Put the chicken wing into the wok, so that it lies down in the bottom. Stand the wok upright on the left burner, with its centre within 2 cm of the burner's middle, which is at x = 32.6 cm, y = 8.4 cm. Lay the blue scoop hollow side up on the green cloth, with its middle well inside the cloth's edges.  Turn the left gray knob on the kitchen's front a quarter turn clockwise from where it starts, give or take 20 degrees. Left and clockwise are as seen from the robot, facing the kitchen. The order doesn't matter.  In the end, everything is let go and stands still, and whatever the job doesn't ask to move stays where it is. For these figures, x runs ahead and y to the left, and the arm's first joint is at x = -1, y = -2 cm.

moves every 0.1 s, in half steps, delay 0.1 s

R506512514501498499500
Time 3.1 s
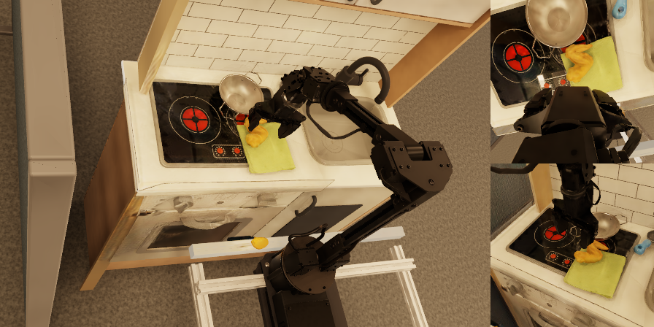C553 R596693391498600502400498503056

R513526525
R516542539497494497500
R520548550497494497500
R517538542
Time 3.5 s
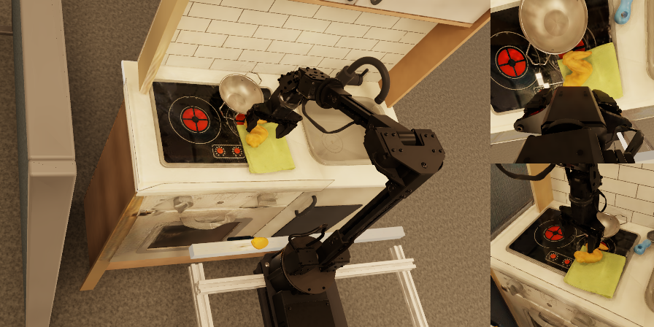C553 R598700396499600500400499499056

R513526528500498497500
R507508517
R504500511
R505498507
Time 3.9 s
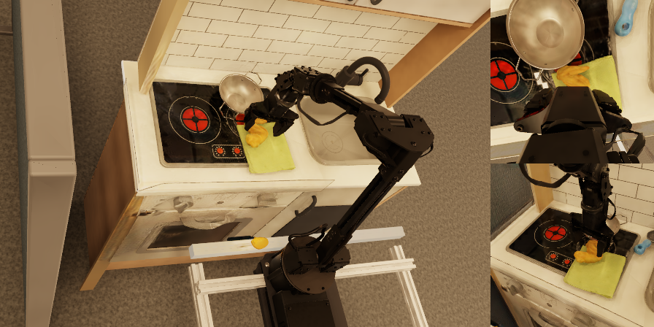C553 R599704399499600499400499499056

R506498508
R505496507
R505496507
R502498504
R502498504
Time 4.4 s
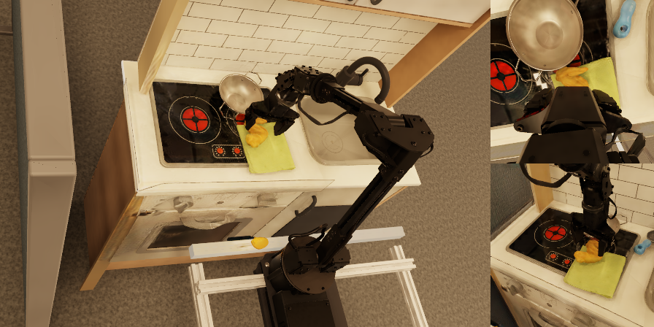C553 R599704399500600500400500498056

hold
hold
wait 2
R497514492497504500500
R494526486496506499500
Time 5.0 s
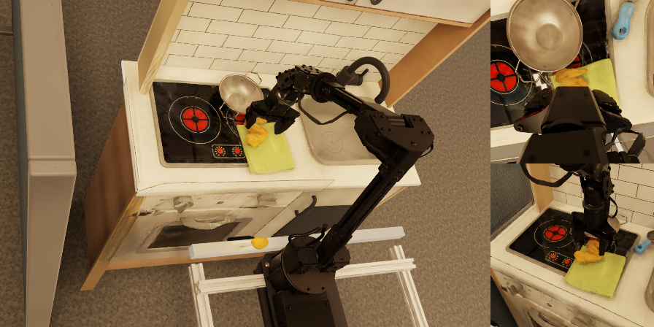C553 R599704400500600501400500498056

R492536485496506502500
R493540483495504503500
R496534483493504502500
R500528479493502499500
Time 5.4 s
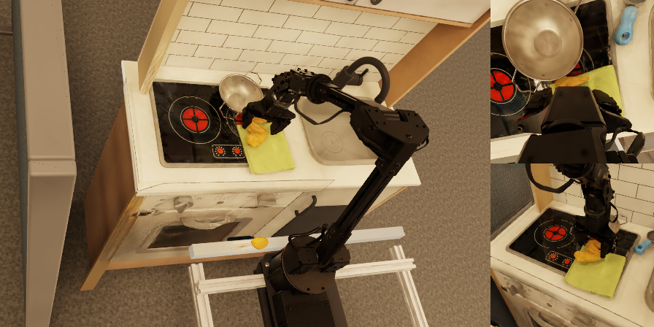C553 R599709402499600503400499500056

R500518479493502499500
R500512479493502499500
R499510477493502499500
R499510477493502499500
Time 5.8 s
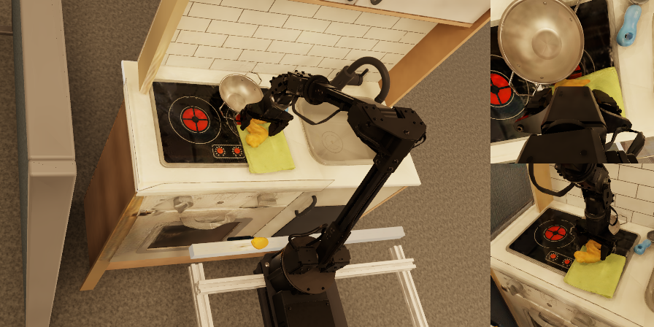C553 R599710402499600503400499501056

R500510476492502501500
R501510477492502501500
R503510481493500499500
R501506487
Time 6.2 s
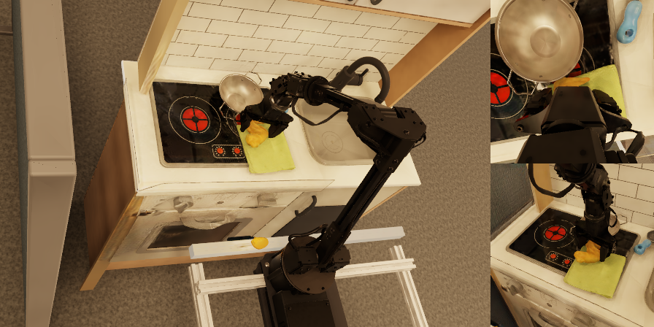C553 R599710401500600502400500501056

R501504490
R500502494
hold
hold
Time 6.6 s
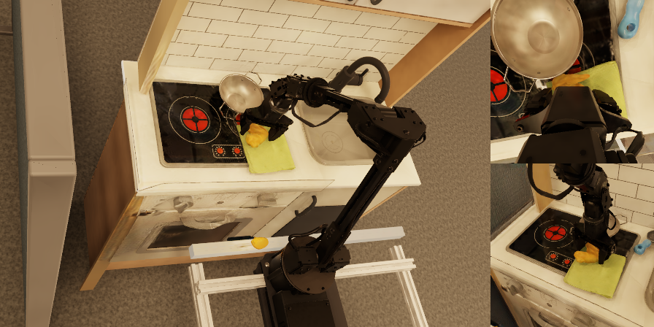C553 R599711400500600501400500501056

hold
R500500500500500500494
R500500500500500500494
R500500500500500500488
R500500500500500500488
R500500500500500500488
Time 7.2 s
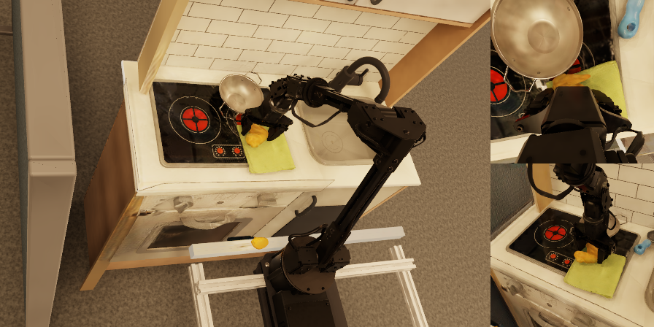C553 R599711400500600501400500501049

R500500500500500500488
R500500500500500500494
R500500500500500500494
R501494490501502501494
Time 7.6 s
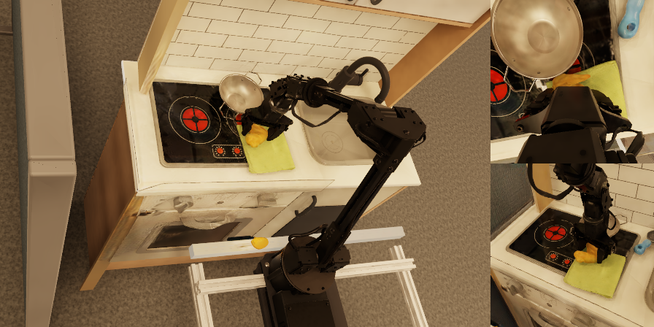C553 R599711400500600501400500501049

R502484483503500500504
R504460490
R503438505504496498500
R492446536504498498500
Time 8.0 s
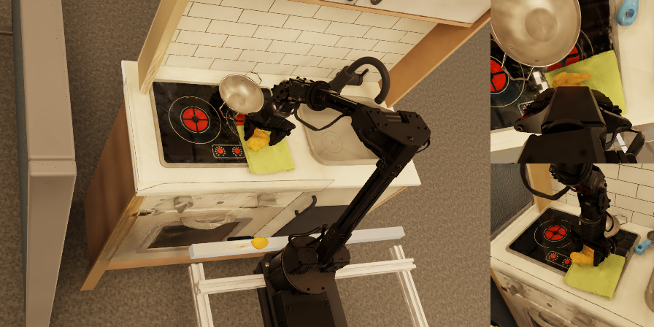C553 R600707395500600496400500501048

R478462564
R463474599510500501500
R454486612508498499500
R458490602507498501500
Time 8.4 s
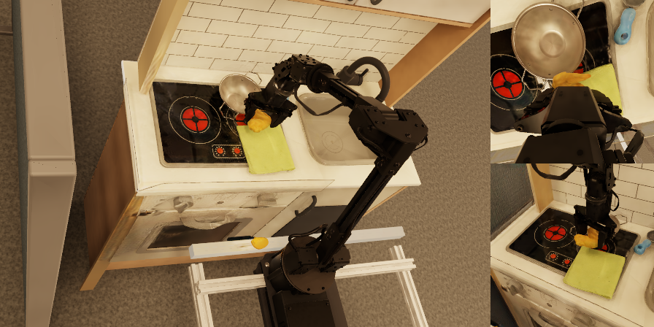C553 R595703407500600496400500502048

R464492586507498501500
R477496559508500499500
R484502545510498501500
R490496529510498501500
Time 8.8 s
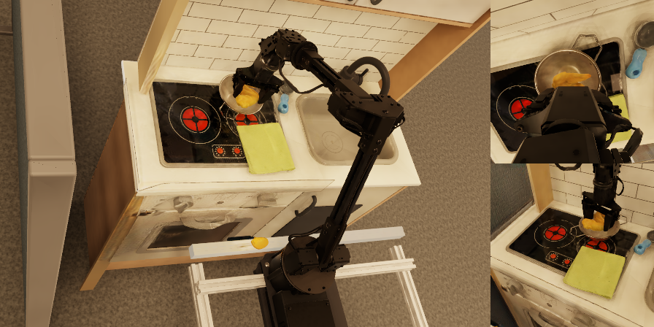C553 R591705416500600495400500502048

R494488524510498501500
R494482524510498501500
R494484524510498501500
R494482524510500501500
R494482524510500501500
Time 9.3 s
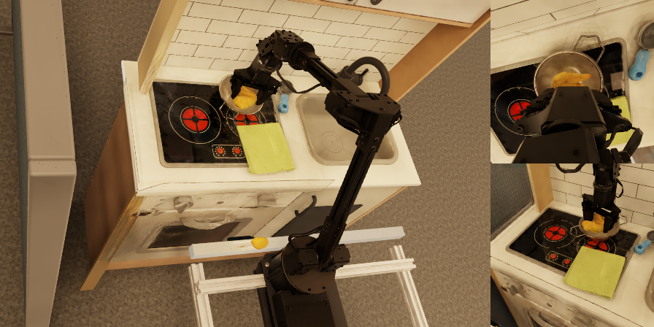C553 R591705417500600496400500502048

R497488516508498499500
R498494509
R498494506
R499496504
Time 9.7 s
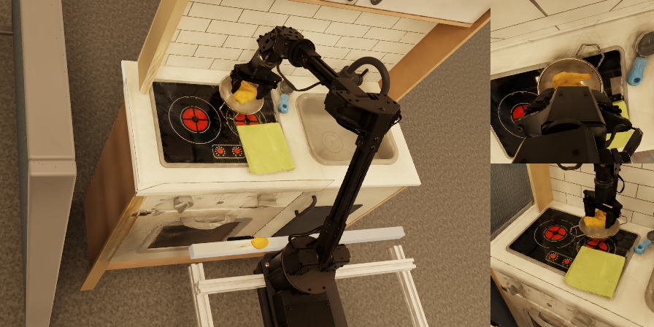C553 R590704419500600499400500501048

hold
hold
hold
R501516493497500500500
R502532489496500499500
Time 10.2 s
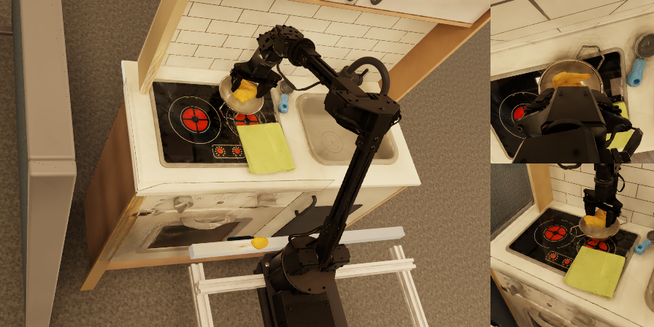C553 R590704419500600500400500501048

R502540489
R502546486493500499500
R503538484493500499500
R505530483493500499500
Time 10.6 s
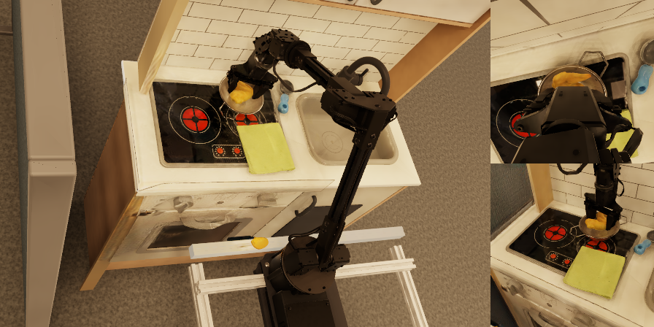C553 R590708421499600502400499501048

R505520483493500499500
R504520480491500498500
R504518480493500499500
R506516481493500499500
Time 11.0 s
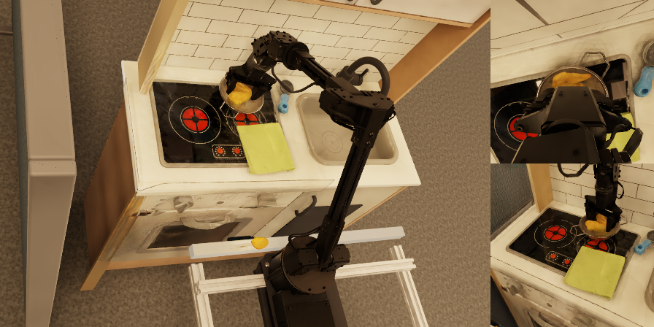C553 R590709421499600502400499501048

R504516480493500499500
R504516480491500498500
R505512483493500499500
R505508488
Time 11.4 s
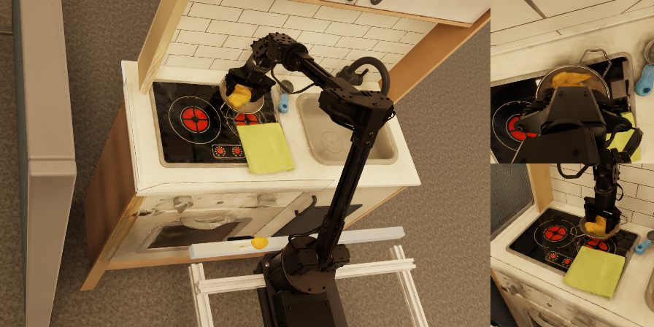C553 R590710420500600501400500501048

R502506491
hold
hold
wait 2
R500500500500502500514
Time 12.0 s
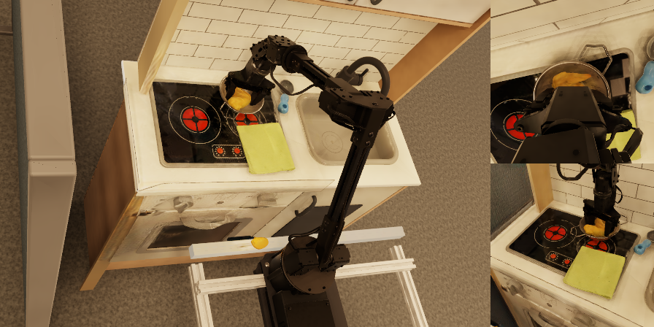C553 R590711419500600500400500501048

R500500500500500500508
R499500501500500500506
hold
R498476506503500500500
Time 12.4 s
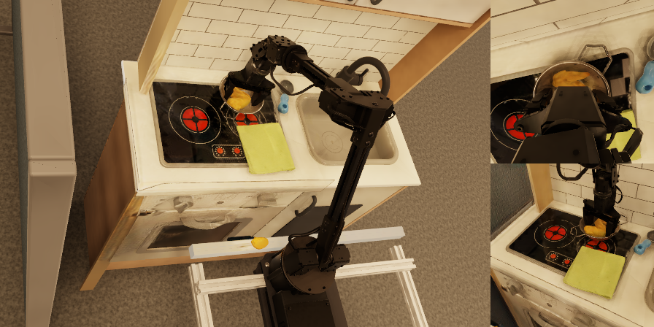C553 R590711419500600500400500501055

R498454511506500500500
R514436515504502501500
R528424522507504501500
R564446533507512501500
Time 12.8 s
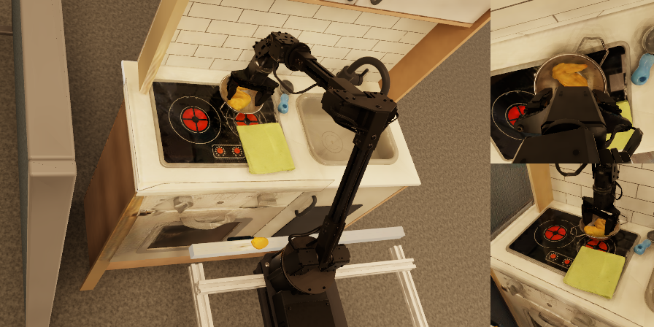C553 R591705416501600494400501501055

R591472546509518502500
R609484549507522501500
R611484547507522501500
R585496543510516501500
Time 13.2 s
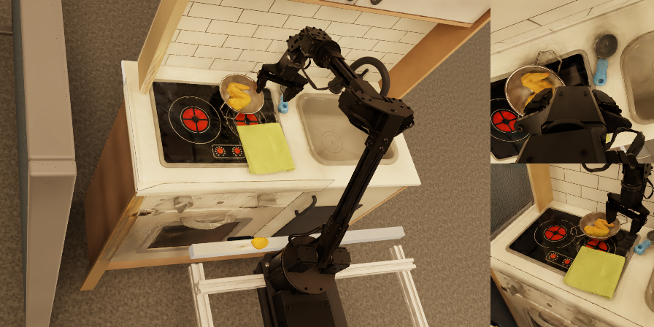C553 R609702422499600496401500513055

R566510537511514499500
R535518523507508498500
R515520513504502498500
R505506512
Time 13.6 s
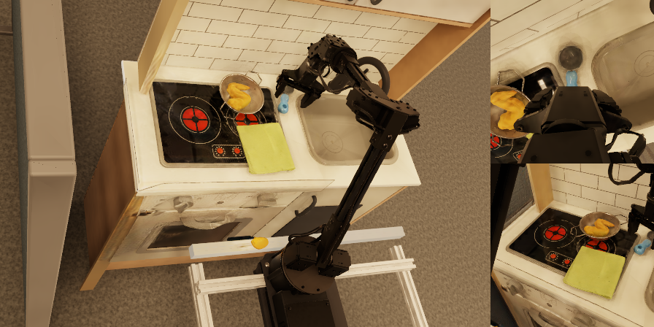C553 R617707424499600496402500519055

R504496514
R504492514
R505492512
R505492512
R502492513
R502492513
R502494510
R503494508
R502496507
